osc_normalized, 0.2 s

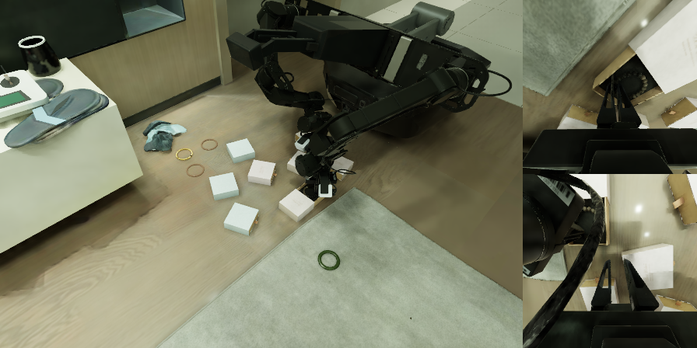R 149 75 74, 33 14 -93, 2 -99 -14, 23. L 197 159 33, 0 0 -100, 74 -67 0, 6. Camera 862 617 948, -45 -52 -73, -76 65 0

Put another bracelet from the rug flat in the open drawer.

[0.000, 0.000, 0.000, 0.000, 0.000, 0.000, 0.56, 0.000, 0.000, 0.000, 0.001, -0.004, 0.015, 1.00]
